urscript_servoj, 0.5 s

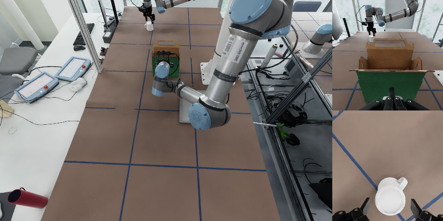R joints 74 -73 67 -69 133 -26, 623 -700 72, 0 1 -100, 74 -67 -1, 88. L joints -40 -114 -84 -181 -129 -12, 426 112 195, -2 -85 -53, -100 2 0, 0. Camera 378 1109 1013, 2 -58 -82, -100 -4 -1
servoj([1.2897, -1.2670, 1.1718, -1.2034, 2.3187, -0.4596]) # right
rq_move(0) # right
servoj([-0.7006, -1.9979, -1.4607, -3.1519, -2.2480, -0.2040]) # left
rq_move(254) # left

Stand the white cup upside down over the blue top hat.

servoj([1.2821, -1.2618, 1.1541, -1.1841, 2.3166, -0.4408]) # right
rq_move(1) # right
rq_move(255) # left
